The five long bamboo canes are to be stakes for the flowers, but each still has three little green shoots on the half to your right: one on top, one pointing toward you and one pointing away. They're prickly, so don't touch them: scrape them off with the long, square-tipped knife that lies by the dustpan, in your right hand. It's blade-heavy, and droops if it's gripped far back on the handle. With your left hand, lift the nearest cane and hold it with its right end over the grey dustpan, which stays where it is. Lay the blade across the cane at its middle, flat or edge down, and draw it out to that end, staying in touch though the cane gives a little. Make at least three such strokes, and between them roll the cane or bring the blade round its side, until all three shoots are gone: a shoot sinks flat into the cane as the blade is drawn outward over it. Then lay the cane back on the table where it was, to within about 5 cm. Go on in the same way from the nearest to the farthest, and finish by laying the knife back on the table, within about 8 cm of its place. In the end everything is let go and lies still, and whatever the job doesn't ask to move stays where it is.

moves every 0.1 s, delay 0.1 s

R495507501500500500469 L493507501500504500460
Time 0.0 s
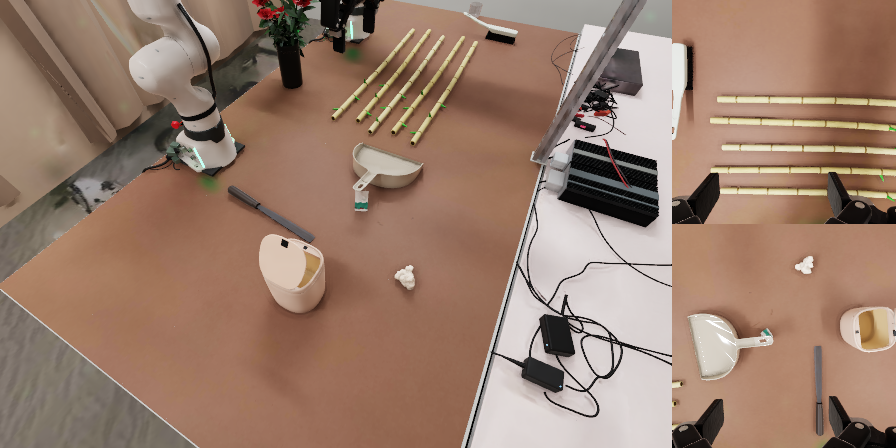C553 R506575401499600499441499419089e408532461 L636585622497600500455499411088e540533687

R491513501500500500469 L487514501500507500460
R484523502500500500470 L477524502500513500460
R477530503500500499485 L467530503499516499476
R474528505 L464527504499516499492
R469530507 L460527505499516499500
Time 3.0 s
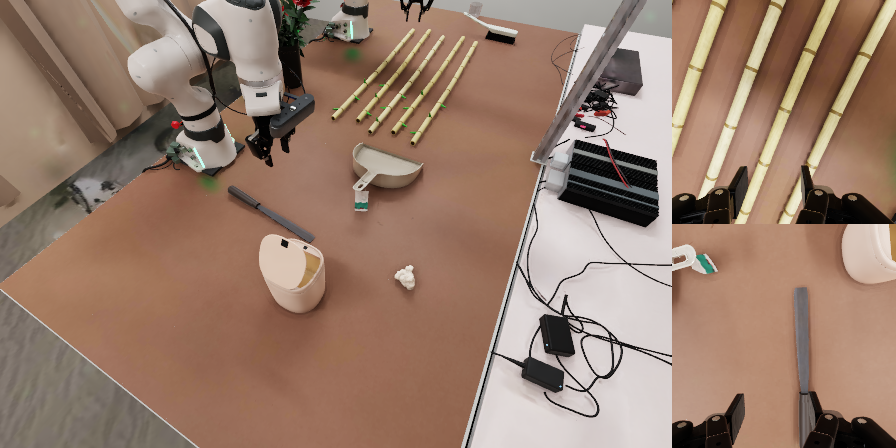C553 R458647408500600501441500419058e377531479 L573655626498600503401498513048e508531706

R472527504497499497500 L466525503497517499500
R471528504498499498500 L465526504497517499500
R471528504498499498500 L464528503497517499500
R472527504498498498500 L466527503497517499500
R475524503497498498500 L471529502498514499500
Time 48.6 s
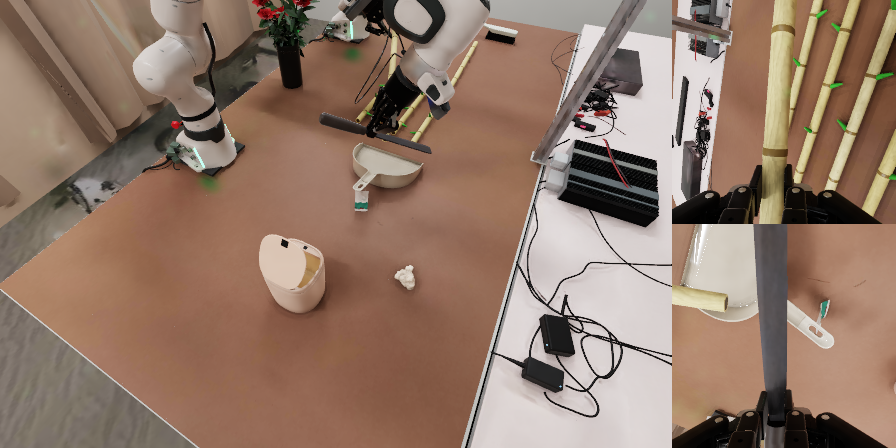C553 R518638422454589509509514401017e441549452 L549639561568570476431571512021e519532678

R501501496
R500501497
R499500498
hold
hold
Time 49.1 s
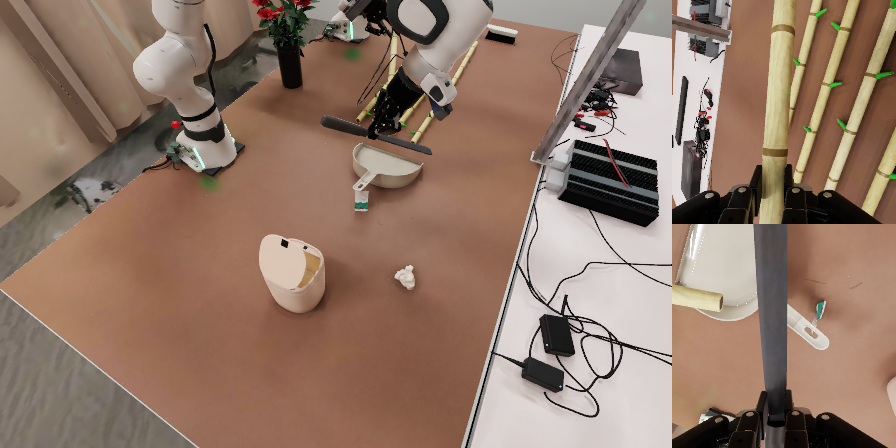C553 R518638421454588507510514401017e442550452 L549639561568570476431571512021e519532679

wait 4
L500500501502501503490
L500500502503503506490
L500501504506505512490
L502500506508506517490
L504498507509507520490
L505497508509507520490
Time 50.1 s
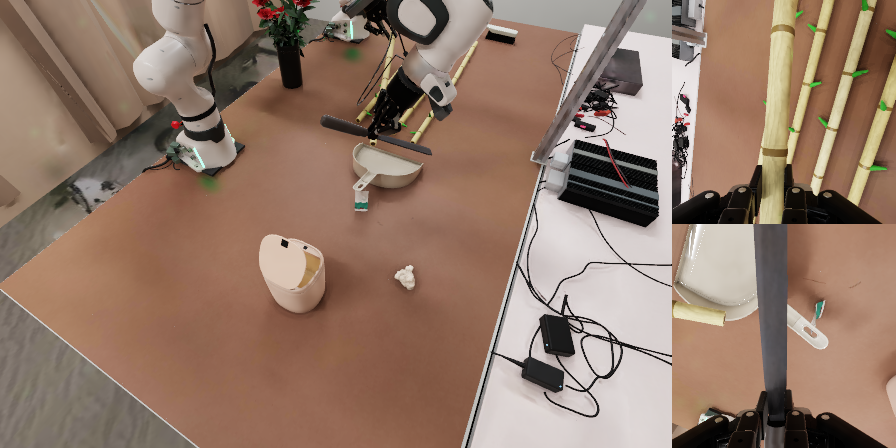C553 R518638421454588507510513401017e442550452 L548641561554581479422558522021e520532680

L504497508509507521490
L502499508509508521490
L501500506509508521490
L501499504508508521490
L501500508509508522490
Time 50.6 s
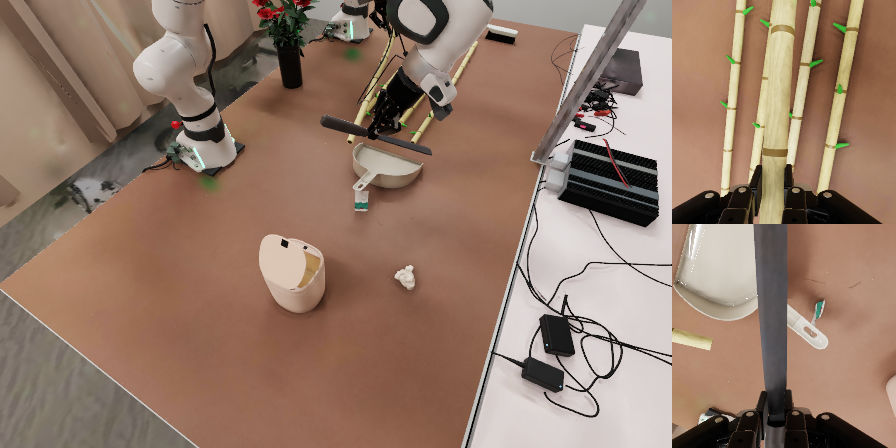C553 R518638421454588507510513401017e442550452 L548641565528595485412532535020e520531684

L501500514510508522490
L502502526509507519490
L502503535508506517490
L501503540506505514490
L500503546504503510490
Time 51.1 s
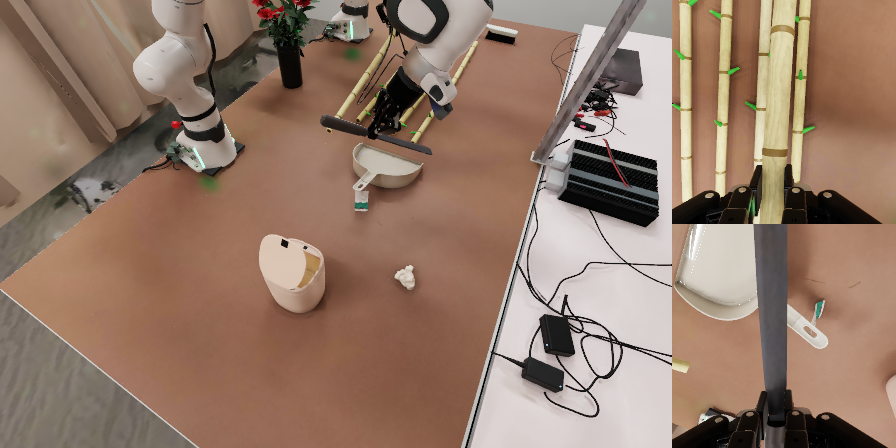C553 R518638421454588507510513401017e442550452 L549643574504600494411506545020e521531686

L500502551503502507490
L499502555502502505490
L498500542501501504490
L499500542500501503490
L499501544
